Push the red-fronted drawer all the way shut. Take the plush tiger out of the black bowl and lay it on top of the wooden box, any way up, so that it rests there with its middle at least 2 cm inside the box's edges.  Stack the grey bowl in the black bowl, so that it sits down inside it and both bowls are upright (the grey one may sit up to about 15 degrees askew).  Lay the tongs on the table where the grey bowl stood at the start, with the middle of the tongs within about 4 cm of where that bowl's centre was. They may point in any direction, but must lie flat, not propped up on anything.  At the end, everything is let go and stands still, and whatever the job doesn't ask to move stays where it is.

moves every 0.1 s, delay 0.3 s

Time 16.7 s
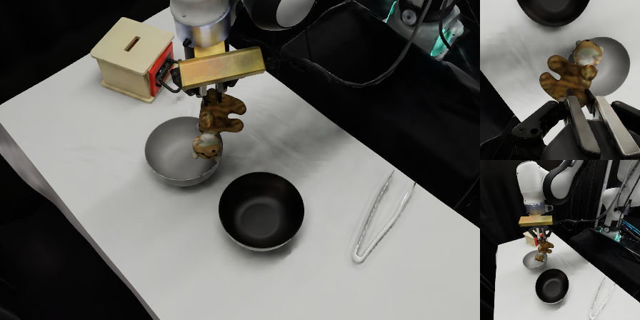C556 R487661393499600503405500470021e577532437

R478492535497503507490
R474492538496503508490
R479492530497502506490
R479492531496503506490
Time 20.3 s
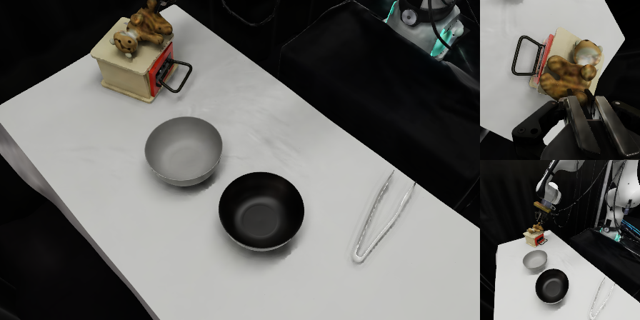C556 R448661462456587480410456505021e564534456

R482503500
R482504500
R484504500501500502533
R487504500501500501533
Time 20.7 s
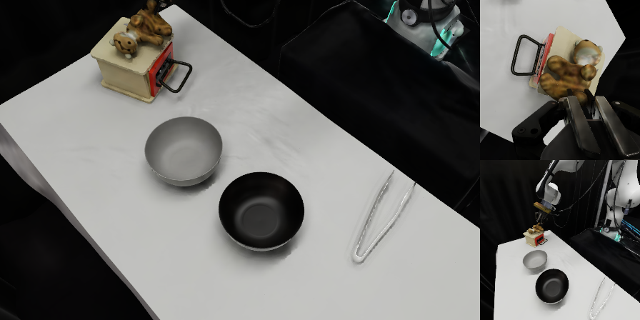C556 R448662462456587480410456505021e563535456

R492502500500500501533
R497500500500500500524
R500498500500500500511
R503497500
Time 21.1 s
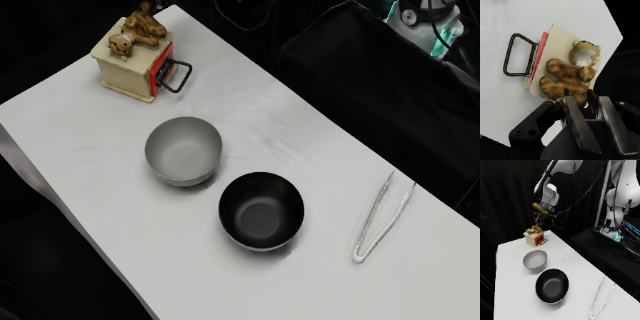C556 R444663462455587481411455505036e560537455

R503497500
R504497500
R504497500
R504497500
R504497500
R504497500
R504497500
R504497500
R504498500
R504499500
R504500500
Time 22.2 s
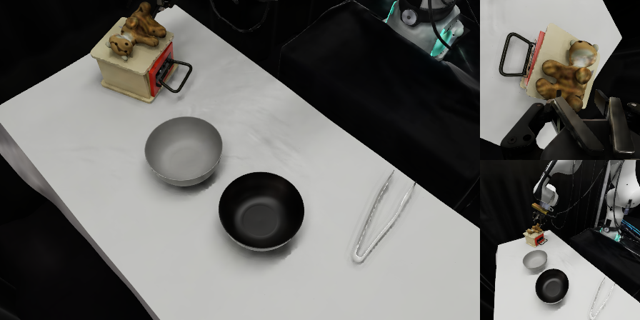C556 R442663462454587481411454505054e559537455

R503501500
R502501500
hold
hold
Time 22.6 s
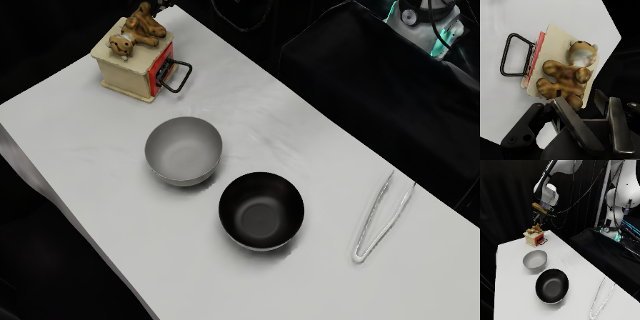C556 R443663463454587481411454505054e560537455

hold
hold
R506488501501497499500
R513475504502494498500
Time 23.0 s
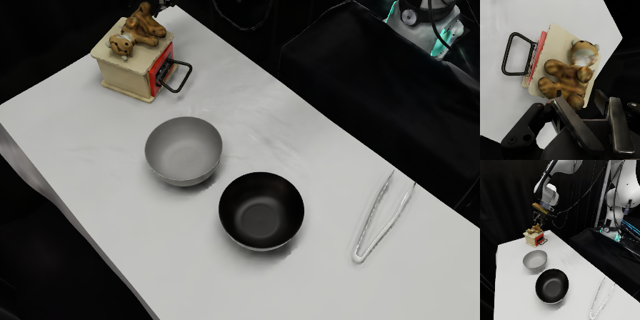C556 R444663463454587481411454505054e560537455

R518478488505488496490
R521485471506484495490
R517493467504486496490
R514504461505486496500
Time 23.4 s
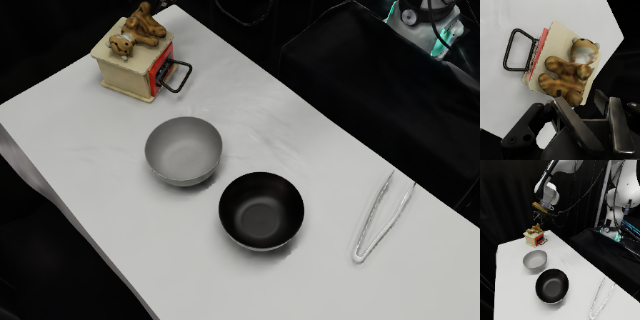C556 R445660464457589482410456498054e562535455

R511511460506486495500
R510514461507486495500
R508514458507485495500
R507516457508484495500
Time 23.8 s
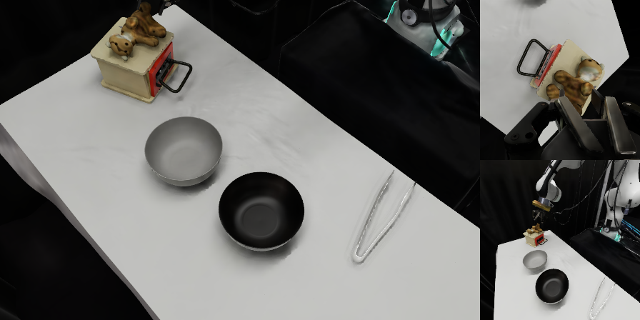C556 R450658454463591481410460483044e567533454

R505516462508485495500
R503518462508485494500
R501520461509484494500
R498520463508485495500
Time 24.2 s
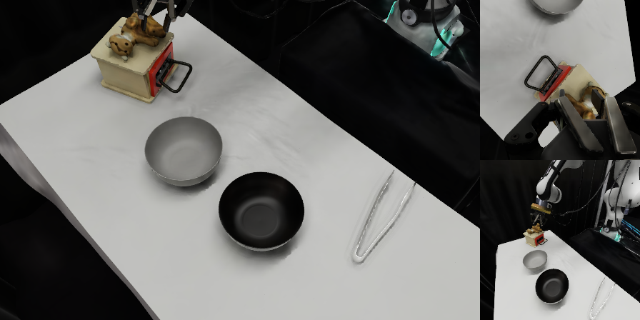C556 R454660441470594482412466466044e568533451

R495520460509485495500
R494521459509484495500
R492520461509485495500
R492521459509485495500
